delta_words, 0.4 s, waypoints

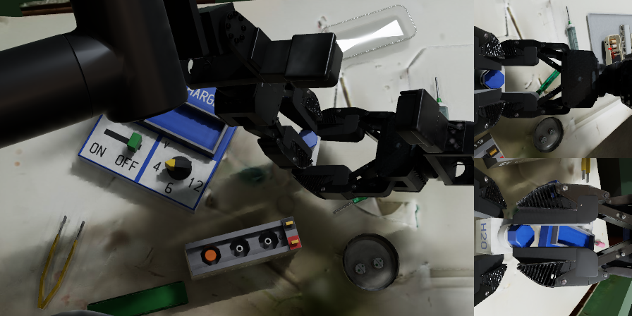R 155 829 278, -80 57 18, 22 0 98, 42. L 151 777 279, 60 79 -14, -23 0 -97, 23. Camera 857, 8 95 31, 100 -8 0

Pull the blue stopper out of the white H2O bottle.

R right 2 down 1 tipaway 0 close 11 L left 12 up 28 near 5 cw 1 close 14
